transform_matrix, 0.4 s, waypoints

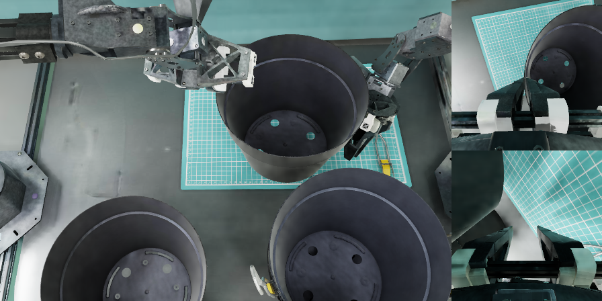R 79 -216 54, -57 37 -73, 48 -57 -66, 38. L 117 36 233, 35 -28 -89, -24 -95 21, 1. Camera -275 16 767, 45 1 -89, -1 -100 -2
right matrix: 0.663 0.483 -0.572 0.079 0.733 -0.573 0.366 -0.216 -0.151 -0.662 -0.734 0.054; gripper: 0.038
left matrix: 0.908 -0.235 0.346 0.117 -0.138 -0.949 -0.282 0.036 0.395 0.208 -0.895 0.233; gripper: 0.001

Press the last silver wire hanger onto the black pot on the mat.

right matrix: 0.703 0.379 -0.602 0.077 0.623 -0.737 0.263 -0.252 -0.343 -0.560 -0.754 0.048
left matrix: 0.913 -0.202 0.355 0.124 -0.109 -0.958 -0.265 0.027 0.394 0.203 -0.896 0.209; gripper: 0.000
